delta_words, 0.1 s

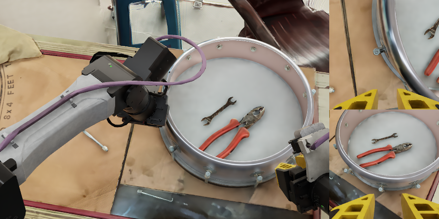R 208 662 252, -29 66 69, 92 0 39, 28. L -45 744 400, 18 95 27, 97 -12 -23, 19. Camera 888, -2 87 49, 100 3 0

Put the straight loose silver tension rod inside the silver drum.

R right 0 close 1 L left 46 up 15 away 2 tipnear 4 ccw 19
